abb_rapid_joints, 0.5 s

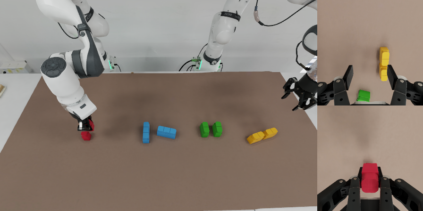R joints -8 14 17 -109 -5 124 -82, 608 -312 117, 1 0 -100, 100 7 1, 31. L joints -101 -13 110 -108 13 113 -95, 556 587 193, 0 0 -100, 97 24 0, 66. Camera 989 -29 791, -59 4 -81, 3 100 2
T_ROB_R: MoveAbsJ [-8.1,14.4,17.3,-108.8,-5.3,124.1,-81.6], vmax, fine, tool0;
T_ROB_R: g_MoveTo 31.0;
T_ROB_L: MoveAbsJ [-100.9,-12.5,110.3,-108.3,12.7,113.0,-95.4], vmax, fine, tool0;
T_ROB_L: g_MoveTo 66.2;

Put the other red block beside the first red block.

T_ROB_R: MoveAbsJ [-5.8,18.3,17.2,-107.1,-6.3,125.2,-76.0], vmax, fine, tool0;
T_ROB_R: g_MoveTo 0.0;
T_ROB_L: MoveAbsJ [-100.9,-12.5,110.4,-108.3,12.8,113.0,-95.4], vmax, fine, tool0;
